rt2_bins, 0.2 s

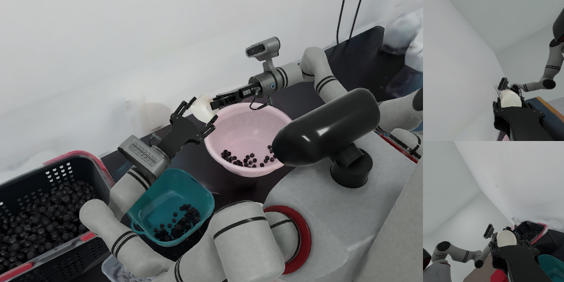R 378 28 387, 1 100 10, 76 5 -64, 62. L 373 52 384, 25 -94 22, -87 -32 -38, 57. Camera -227 448 1074, 55 -39 -74, -58 -82 0

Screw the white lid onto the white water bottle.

0 129 123 129 128 128 128 0 127 133 126 128 128 128 83
